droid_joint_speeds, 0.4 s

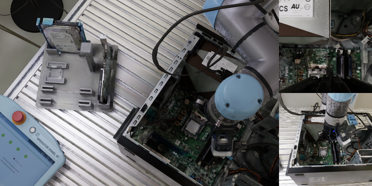R joints 67 -85 122 -120 -92 -21, 432 -50 78, -13 0 -99, 4 100 0, 0. Camera 710 -107 951, -26 -16 -95, -51 86 0

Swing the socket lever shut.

[0.00, 0.06, 0.01, -0.18, 0.05, 0.00, 1.00]
